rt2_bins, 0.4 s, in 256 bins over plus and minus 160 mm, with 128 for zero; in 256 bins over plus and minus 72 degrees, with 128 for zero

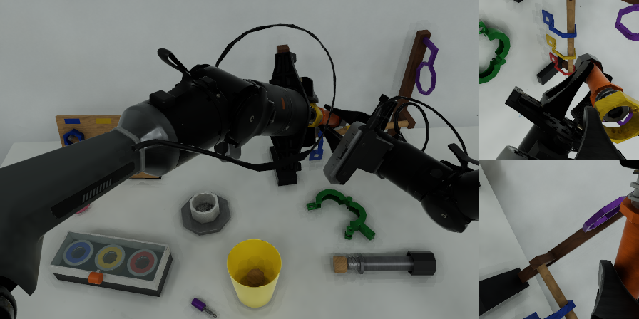R 500 -96 166, 82 57 -3, 37 -49 79, 22. L 444 -53 220, 63 -49 -60, 69 1 72, 34. Camera 10 33 579, 70 2 -71, -1 -100 -4

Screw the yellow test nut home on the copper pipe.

0 128 128 128 128 128 128 255 131 126 125 128 128 128 255
